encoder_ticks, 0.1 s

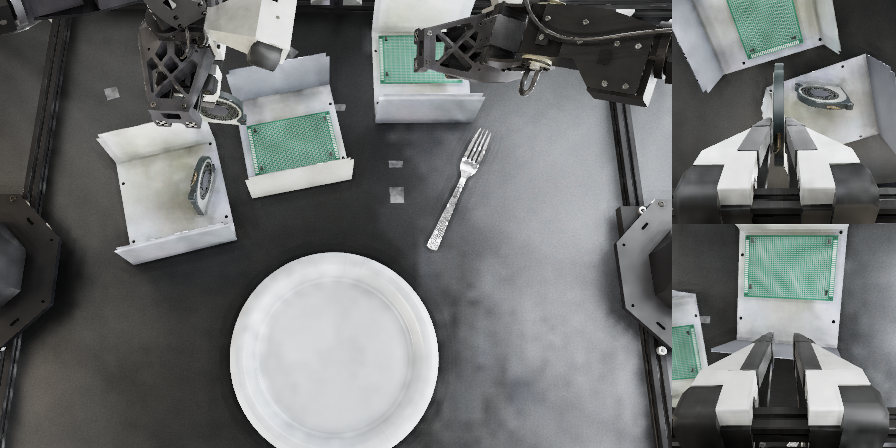R joints -29 -2 28 -26 45 74, 249 -142 135, 44 17 -88, 8 -99 -15, 14. L joints 31 0 15 -2 73 36, 176 150 169, -2 -7 -100, -100 8 1, 8. Camera -161 11 788, 29 -1 -96, 0 -100 1
1721,2030,2362,1750,2554,2894,14,2397,2048,2217,2022,2879,2462,8

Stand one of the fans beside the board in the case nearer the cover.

1746,1978,2422,1742,2566,2917,13,2406,2107,2131,2027,2888,2383,0
